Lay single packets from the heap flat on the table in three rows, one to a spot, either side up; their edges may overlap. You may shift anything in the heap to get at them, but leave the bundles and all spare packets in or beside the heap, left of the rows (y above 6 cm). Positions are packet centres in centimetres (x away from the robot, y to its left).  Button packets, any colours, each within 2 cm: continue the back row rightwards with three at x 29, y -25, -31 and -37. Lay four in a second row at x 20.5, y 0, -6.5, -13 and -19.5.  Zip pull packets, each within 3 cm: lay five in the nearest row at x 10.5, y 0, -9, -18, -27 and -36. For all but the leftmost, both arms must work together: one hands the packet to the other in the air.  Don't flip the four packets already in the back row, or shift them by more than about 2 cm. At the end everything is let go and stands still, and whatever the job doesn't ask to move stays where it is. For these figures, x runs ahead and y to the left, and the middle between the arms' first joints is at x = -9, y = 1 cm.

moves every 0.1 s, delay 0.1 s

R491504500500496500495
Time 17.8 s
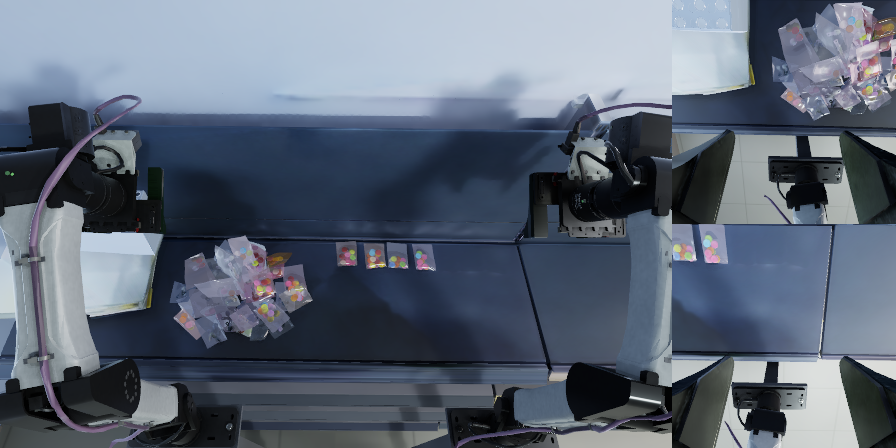C558 R598651338499588547600500501087 L421651338499588547600501500087

R483509500501491499495
R471514500502485499494
R464513499505481498494
R461509500508479498494
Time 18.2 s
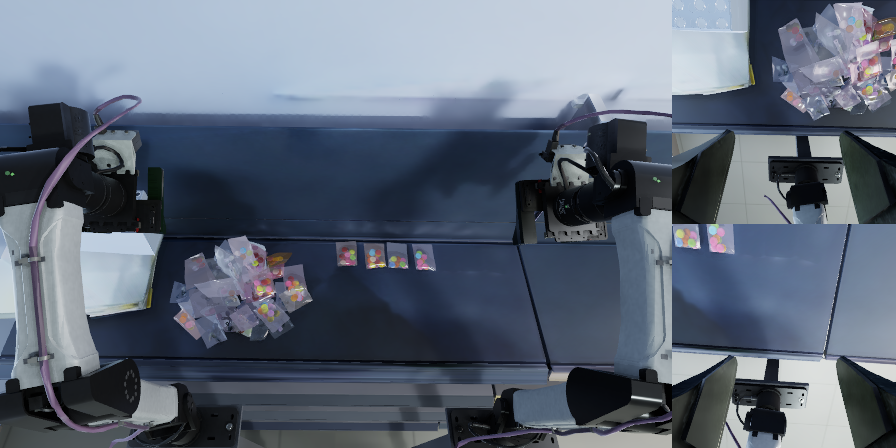C558 R591658337494590543599501512079 L421651338499588547600501500087

R461507501509478499494
R461508503509478499494
R460510504508477500494
R459511504508477500494
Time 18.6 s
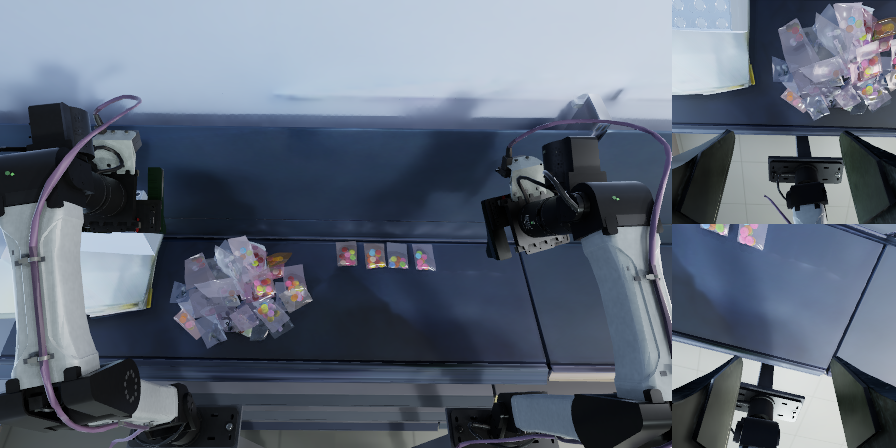C558 R579663336486589544594498533071 L421651338499588547600501500087

R458510504508477501494
R458510503509477502495
R458509503509477502500
R458509502509476503500
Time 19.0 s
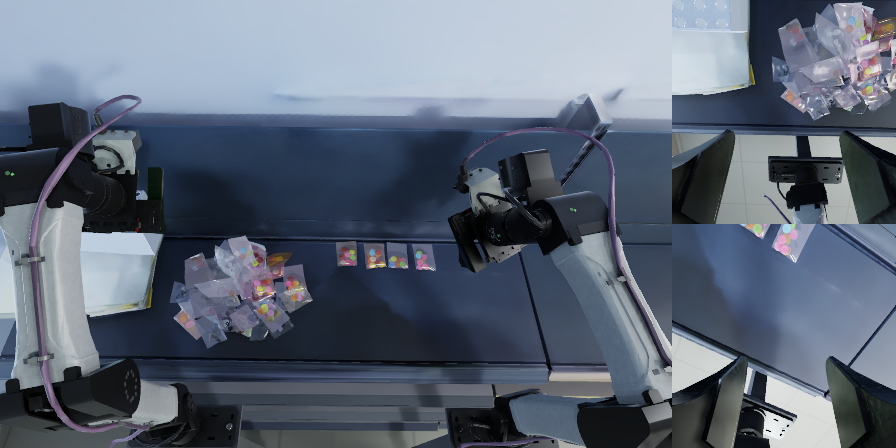C558 R567670336477588541585497553064 L421651338499588547600501500087

R457508503509476503500
R457509502508476503500
R456510502508476504500
R456512502507476504500
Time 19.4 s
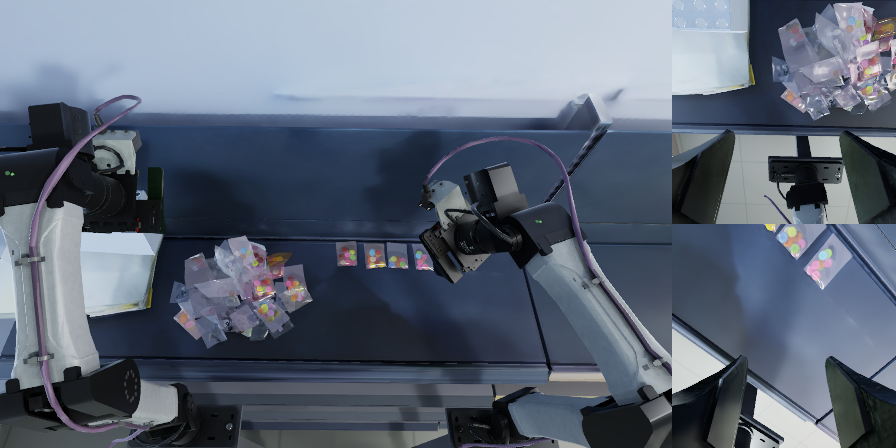C558 R555675336467586539570495571064 L421651338499588547600501500087

R455514503507476504500
R454516503506475503500
R453518503505475503500
R454518502505475503500
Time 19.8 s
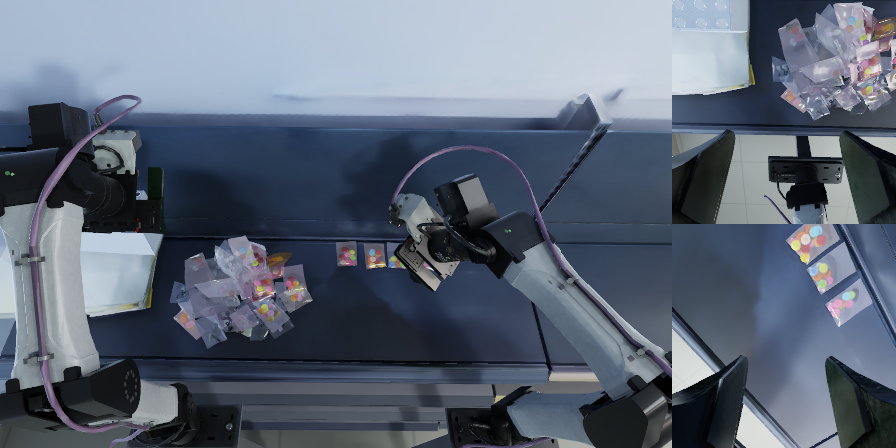C558 R543681336458584533553493585064 L421651338499588547600501500087

R454518501505475504500
R454518501505474505500
R454518500504474505500
R453518500504474505500
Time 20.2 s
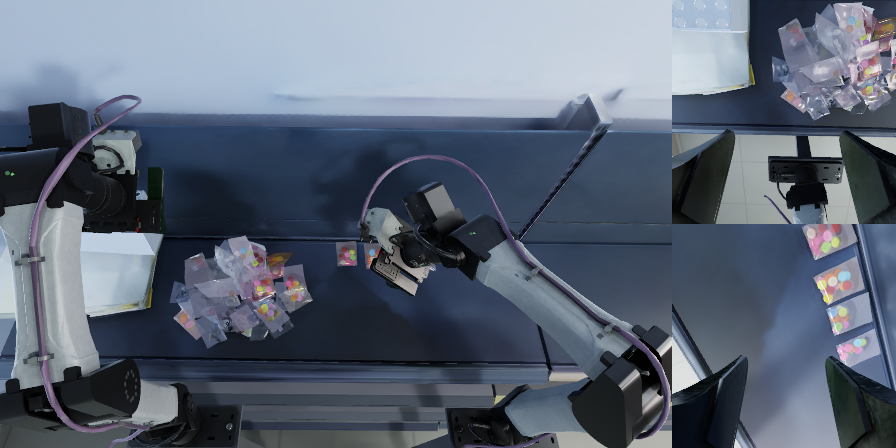C558 R531688336450583525532492594064 L421651338499588547600501500087

R453518498504474505500
R453517498504474505500
R452515499504473506500
R451513500504473507500
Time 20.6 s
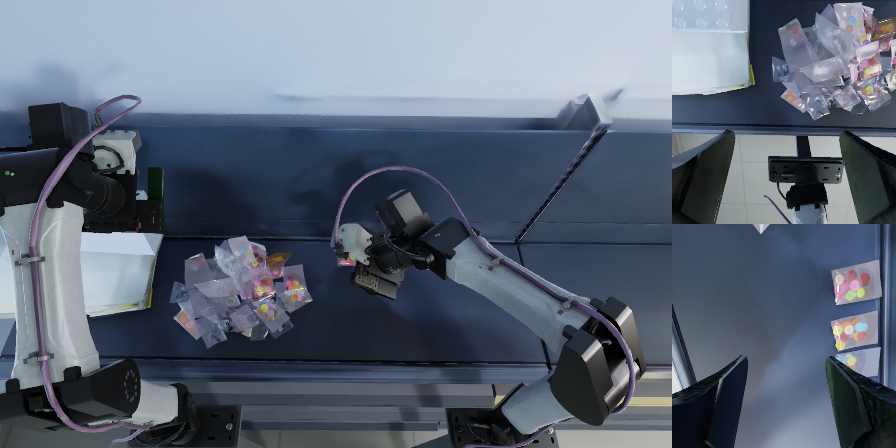C558 R520696335445583512510492599064 L421651338499588547600501500087

R450509501505473508500
R449507501505473509500
R449507499505473509500
R450509499504473508500
